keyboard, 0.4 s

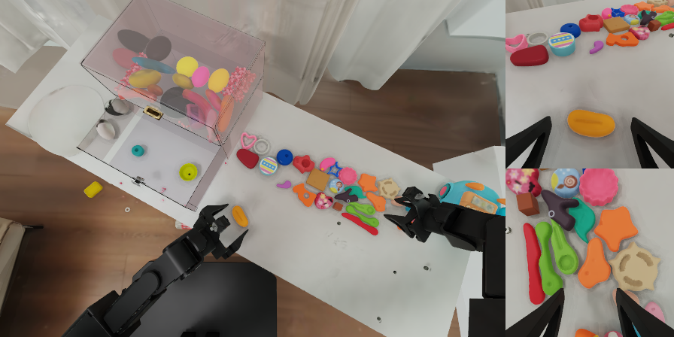R 387 641 48, -37 87 31, 65 0 76, 52. L -42 639 20, 65 55 52, 63 -2 -78, 82. Camera 686, 1 97 24, 100 -1 0

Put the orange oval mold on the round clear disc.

R> a3 f2 s1 i1 L> d1 s1 z2
